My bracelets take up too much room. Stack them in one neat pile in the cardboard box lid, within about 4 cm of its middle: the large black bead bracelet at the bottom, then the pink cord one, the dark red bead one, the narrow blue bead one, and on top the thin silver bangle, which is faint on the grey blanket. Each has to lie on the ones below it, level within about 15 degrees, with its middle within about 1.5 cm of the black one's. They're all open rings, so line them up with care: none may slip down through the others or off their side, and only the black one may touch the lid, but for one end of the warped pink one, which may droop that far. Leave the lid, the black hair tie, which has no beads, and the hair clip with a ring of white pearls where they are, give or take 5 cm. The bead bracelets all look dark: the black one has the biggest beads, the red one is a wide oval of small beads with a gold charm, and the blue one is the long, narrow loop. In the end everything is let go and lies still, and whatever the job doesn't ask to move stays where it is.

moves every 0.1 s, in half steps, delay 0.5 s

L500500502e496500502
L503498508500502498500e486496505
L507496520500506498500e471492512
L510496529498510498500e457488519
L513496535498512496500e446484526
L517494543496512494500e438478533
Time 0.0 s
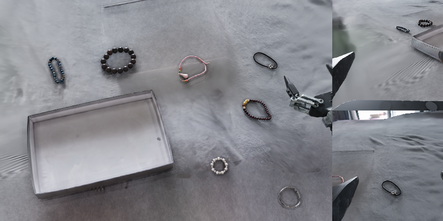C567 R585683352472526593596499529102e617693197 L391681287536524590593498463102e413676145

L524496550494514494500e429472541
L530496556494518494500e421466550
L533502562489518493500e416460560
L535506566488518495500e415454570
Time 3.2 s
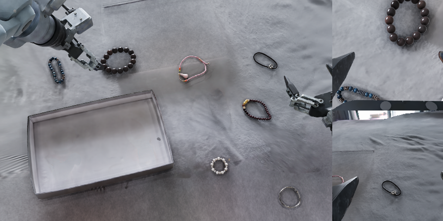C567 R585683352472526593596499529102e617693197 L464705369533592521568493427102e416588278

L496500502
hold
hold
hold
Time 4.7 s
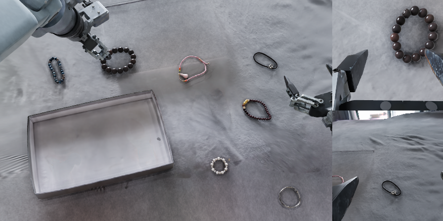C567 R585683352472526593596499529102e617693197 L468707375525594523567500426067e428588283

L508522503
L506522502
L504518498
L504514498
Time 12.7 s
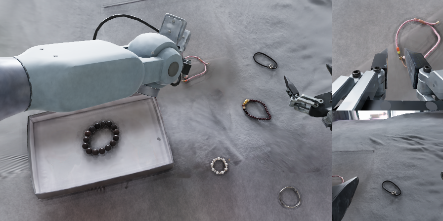C567 R585683352472526593596499529102e617693197 L516709367519586547593500463021e439593288

hold
L502504504
L505506508498502500500
L507508510e479538514
L505506510500502500500e469546514
L506508506
L507508508500504498500
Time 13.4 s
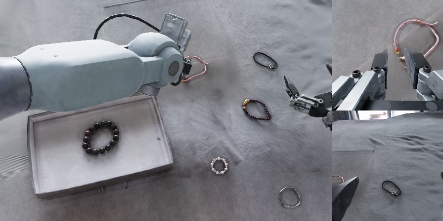C567 R585683352472526593596499529102e617693197 L516709367519586547593500462021e439594288

L507506510e485532509
L502506506e481534509
L504506504498500498500
L505508508500502500500
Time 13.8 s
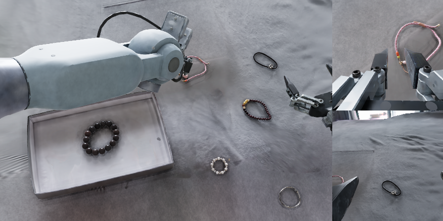C567 R585683352472526593596499529102e617693197 L517710369519587546592500461021e436600291

L505508510500504500500
L506510506e494522506
L503510508e494524506
L502508504
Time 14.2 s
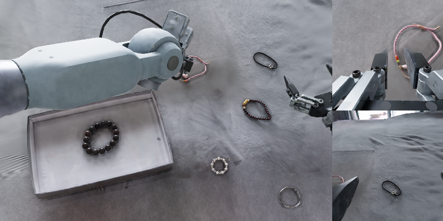C567 R585683352472526593596499529102e617693197 L518712370521587545591500459021e434605292

L500508504500502500500
L502512506
L500510504
L500508500
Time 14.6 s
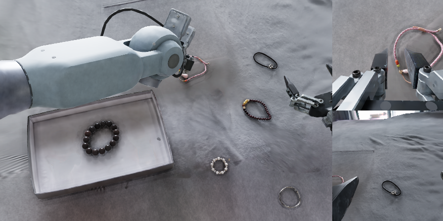C567 R585683352472526593596499529102e617693197 L519713372521587545590500457021e434607293

L500506498
L500508498
L500510498
L500510500e494514502
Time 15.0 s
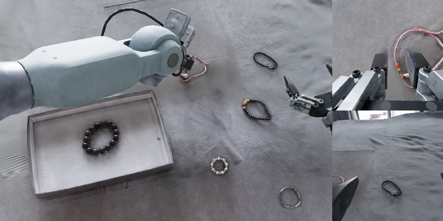C567 R585683352472526593596499529102e617693197 L519715373522587545590500456021e434610293

L500510500e492516503
L500508498
L498506500
L498506502
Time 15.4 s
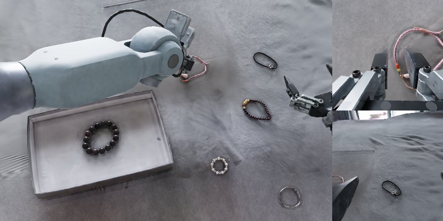C567 R585683352472526593596499529102e617693197 L520716373522587545590500456021e434610294

L498506502
L498506500
L500500500
hold
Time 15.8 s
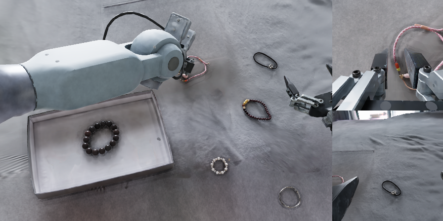C567 R585683352472526593596499529102e617693197 L520718372522587544590500456021e433613294

hold
hold
L500502500500500500489
L500502500500500500489
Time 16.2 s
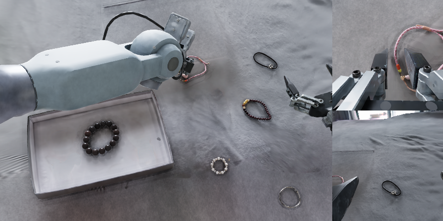C567 R585683352472526593596499529102e617693197 L519718373522587545590500456021e433613294

L500502500500500500483
L500502500500500500488
hold
hold
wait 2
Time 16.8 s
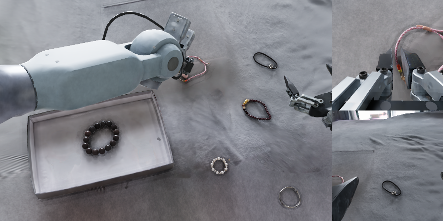C567 R585683352472526593596499529102e617693197 L519718373522587545590500456008e433613294

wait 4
L500482500
L500464500
L489438493
L481420483502498498500
L455430457
L435446434502498500500
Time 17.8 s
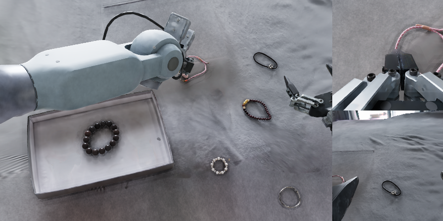C567 R585683352472526593596499529102e617693197 L519718373522587544590500456001e433612294

L420472418
L419488412500500500500e418460444
L415498410500498500500e419464438
L415496410
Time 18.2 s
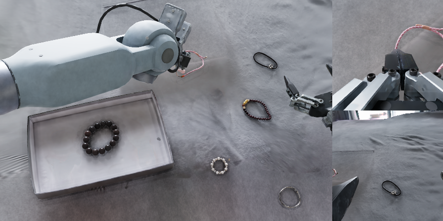C567 R585683352472526593596499529102e617693197 L515707370522587545591500458001e428606291

L413496412500498500500
L413496412
L417498412502498500500
L420498414
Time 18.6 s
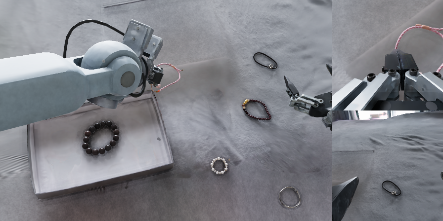C567 R585683352472526593596499529102e617693197 L499702356521586546592499460001e410599280

L430502423e434506413
L439504434500498500500e446510418
L459512455
L476520470
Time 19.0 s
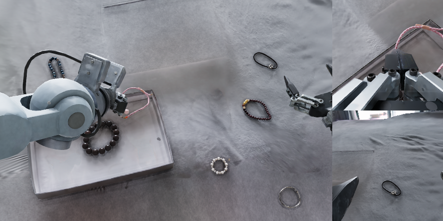C567 R585683352472526593596499529102e617693197 L480702339520586547593499462001e392597265

L489512487
L500504494
L502498500
hold
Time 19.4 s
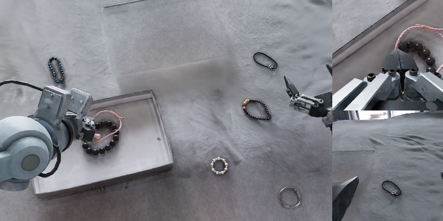C567 R585683352472526593596499529102e617693197 L466703325519586548593500463001e379600249

L502496500
L502496500
L502498498
hold
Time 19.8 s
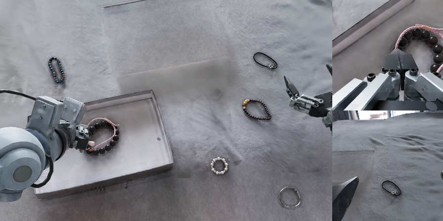C567 R585683352472526593596499529102e617693197 L463705323519586548593500464001e376602246

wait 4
L502506500
L502510500502502500500
L504514498502504502500
L504518496
L502518496
L500514496
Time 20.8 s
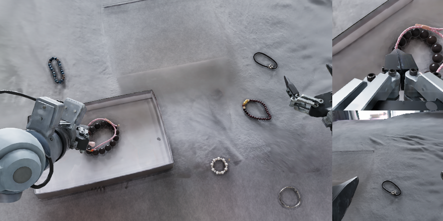C567 R585683352472526593596499529102e617693197 L464705323519586548593500464001e376602246

L500510498
L500506500498500500514
L500504500498500500514
L498504500500500500510
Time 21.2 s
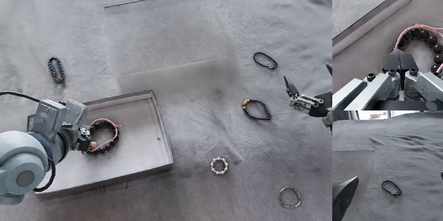C567 R585683352472526593596499529102e617693197 L464707323519585549592501462001e377603247

hold
L500504498
hold
hold
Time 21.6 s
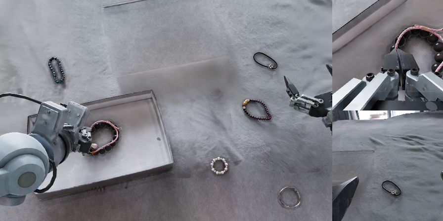C567 R585683352472526593596499529102e617693197 L464708322519585549592501462007e377603248

hold
hold
hold
hold
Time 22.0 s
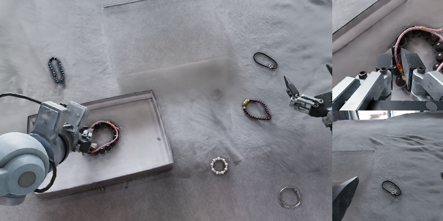C567 R585683352472526593596499529102e617693197 L464708323519585549592501462013e377603248

L498480500500498500500
L498462502498496500500
L486450531498484500505
L472448558498472500505
L454468591498464500500
L446486608498460500500
L438504613496458502500e546480557
L440510613494458502500e549490563
L443514600494462502500
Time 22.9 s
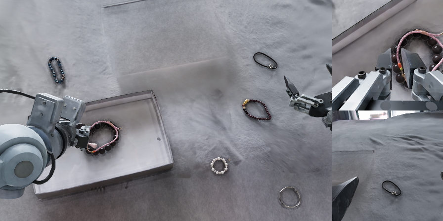C567 R585683352472526593596499529102e617693197 L462703324516587546595499470015e378600248

L450514590496466500500
L466520563498474500500
L477524542500480500500e508538531
L491516517498490500500e495534516
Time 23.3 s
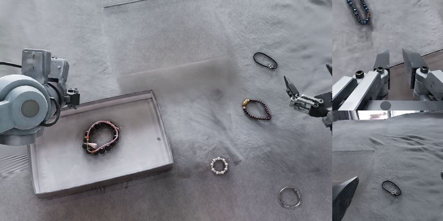C567 R585683352472526593596499529102e617693197 L451702344502589545600499498017e386596257

L501504508
L502494506
L500496502
hold
